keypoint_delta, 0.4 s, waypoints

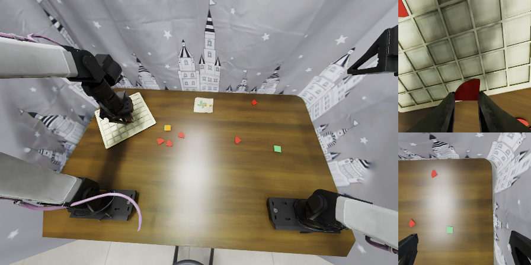R 367 180 231, 2 89 46, 100 1 -6, 90. L -293 428 269, -1 100 -3, 95 1 30, 23. Camera 480, -2 89 45, 100 2 0

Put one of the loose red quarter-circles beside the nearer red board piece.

L462503539492500507508500502
